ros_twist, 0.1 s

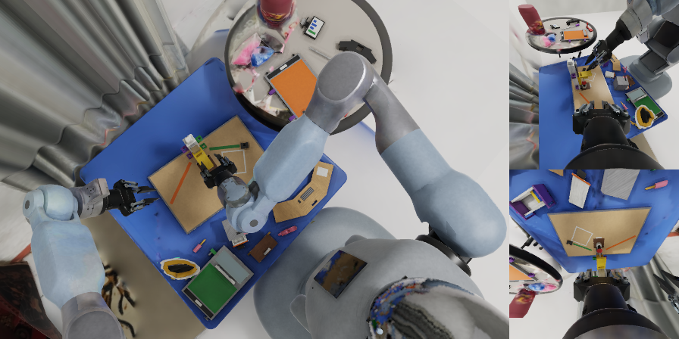R 499 -10 173, 65 -13 -75, 23 97 3, 40. L 534 163 198, -29 -49 -82, -90 43 6, 24. Camera 267 52 1304, 10 -11 -99, -73 -69 0

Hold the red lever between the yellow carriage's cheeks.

right_twist: {linear: {x: -0.059, y: -0.115, z: 0.033}, angular: {x: 0.27, y: 0.28, z: -0.28}}
right_gripper: {position: 0.025}
left_twist: {linear: {x: -0.013, y: 0.023, z: -0.002}, angular: {x: 0.00, y: 0.00, z: 0.00}}
left_gripper: {position: 0.024}
